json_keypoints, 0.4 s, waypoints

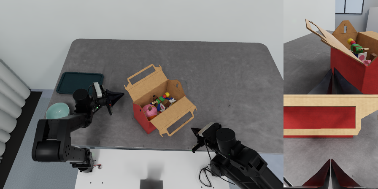R 147 -188 119, 65 51 -56, 61 -79 0, 0. L 296 149 172, 40 -91 -5, -92 -40 2, 0. Camera -137 34 872, 53 2 -85, 3 -100 -1
{"right": {"points": [68.0, -249.7, 185.4, 140.4, -180.4, 118.7, 152.7, -196.2, 118.6]}, "left": {"points": [248.1, 258.5, 178.2, 287.1, 144.7, 171.8, 305.4, 152.8, 171.5]}}

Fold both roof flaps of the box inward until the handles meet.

{"right": {"points": [68.0, -249.7, 185.5, 140.5, -180.3, 118.8, 152.8, -196.1, 118.8]}, "left": {"points": [250.7, 258.4, 175.6, 290.1, 144.7, 170.7, 308.4, 152.8, 170.6]}}
